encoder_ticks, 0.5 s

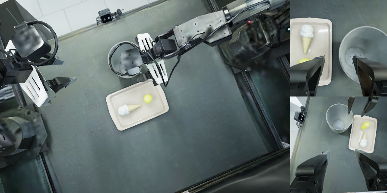R joints 15 -30 27 -4 56 2, -71 -153 268, -10 57 -81, 97 23 4, 51. L joints -4 0 25 1 29 -7, -33 21 138, -5 -57 -82, -100 0 6, 48. Camera 114 -12 744, -10 5 -99, 37 93 1
2222,1704,2358,2008,2688,2071,51,2002,2052,2334,2062,2383,1966,48

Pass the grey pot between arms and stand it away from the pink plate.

2225,1711,2359,2006,2685,2073,51,2002,2126,2353,2073,2295,1955,49
